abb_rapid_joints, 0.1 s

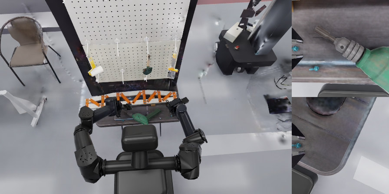R joints -28 -21 24 -60 -112 17 -77, 483 -276 38, 3 -5 -100, -89 -45 0, 19. L joints -66 24 -105 -61 20 33 -47, 499 180 37, 0 -6 -100, -100 -1 0, 19. Camera -129 -26 1452, 49 -2 -87, -5 -100 -1
T_ROB_R: MoveAbsJ [-27.9,-21.5,24.0,-59.8,-111.7,17.3,-77.2], vmax, fine, tool0;
T_ROB_R: g_MoveTo 19.3;
T_ROB_L: MoveAbsJ [-65.9,23.5,-104.9,-61.3,19.7,33.4,-46.8], vmax, fine, tool0;
T_ROB_L: g_MoveTo 19.5;

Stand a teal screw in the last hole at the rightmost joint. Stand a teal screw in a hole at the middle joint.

T_ROB_R: MoveAbsJ [-28.6,-21.0,23.3,-57.4,-112.9,17.5,-77.1], vmax, fine, tool0;
T_ROB_R: g_MoveTo 20.4;
T_ROB_L: MoveAbsJ [-66.3,22.5,-106.4,-60.8,18.4,33.1,-47.6], vmax, fine, tool0;
T_ROB_L: g_MoveTo 20.0;
